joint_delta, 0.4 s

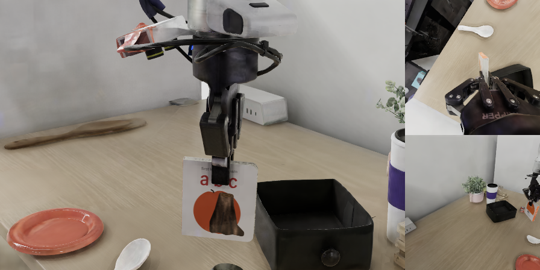R joints -4 8 0 -129 0 136 48, 528 -39 159, -3 0 -100, 79 61 -2, 14. Camera 103 -537 426, 59 74 -32, 78 -62 0

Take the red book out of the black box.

R508503496420496600578486
